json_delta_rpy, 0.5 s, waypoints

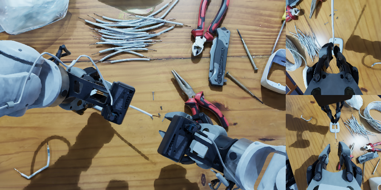R 302 -49 110, 47 70 -53, 86 -50 10, 24. L 379 70 66, 2 -50 -86, -87 42 -27, 2. Camera 216 2 902, 19 -1 -98, -7 -100 0

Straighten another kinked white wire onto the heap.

{"right": {"position": {"x": -0.8, "y": -13.9, "z": 19.6}, "rotation": {"roll": 4.7, "pitch": 9.0, "yaw": -13.1}, "grip": 0.21}, "left": {"position": {"x": 47.1, "y": 4.2, "z": -7.7}, "rotation": {"roll": 9.0, "pitch": -0.3, "yaw": 14.8}, "grip": 0.00}}
